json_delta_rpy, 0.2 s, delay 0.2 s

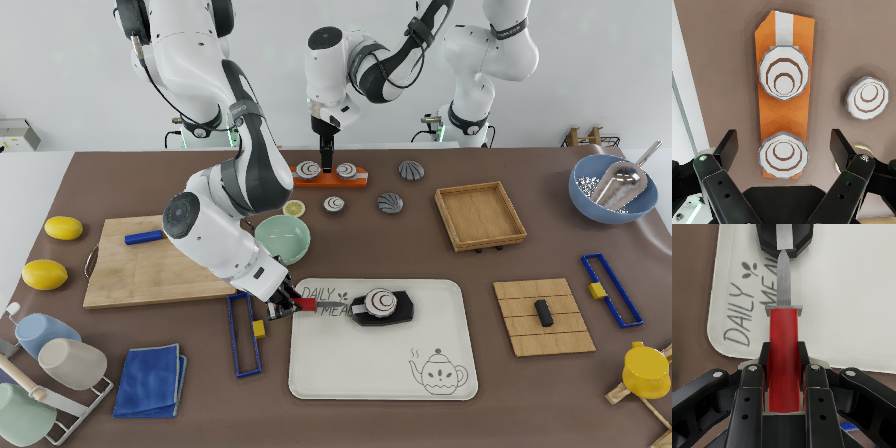R 660 -109 85, -2 43 -90, 100 6 1, 24. L 250 -34 72, 1 0 -100, 100 -4 1, 88. Camera 1044 -44 891, -58 3 -81, 3 100 1

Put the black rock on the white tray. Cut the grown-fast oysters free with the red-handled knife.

{"right": {"grip": 0.00}, "left": {"position": {"x": 0.1, "y": 0.9, "z": -15.5}, "rotation": {"roll": -0.1, "pitch": 0.2, "yaw": -0.3}}}
